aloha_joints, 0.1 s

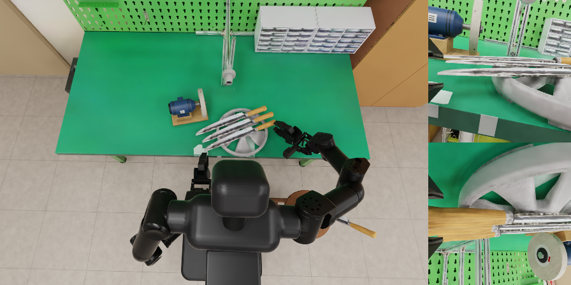R joints -49 -56 92 -61 29 -33 -28, 512 -269 71, 62 71 -33, 30 18 94, 46. L joints 33 22 -40 -117 -69 40 9, 326 122 56, 95 -8 -29, -30 -18 -94, 29. Camera -11 52 1283, 32 2 -95, 4 -100 -1
[0.575, 0.386, -0.691, -2.034, -1.209, 0.693, 0.150, 0.27, -0.857, -0.978, 1.603, -1.071, 0.501, -0.580, -0.486, 0.42]

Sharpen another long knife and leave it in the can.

[0.498, 0.358, -0.679, -1.966, -1.183, 0.671, 0.136, 0.27, -0.863, -0.892, 1.602, -0.988, 0.494, -0.579, -0.481, 0.43]
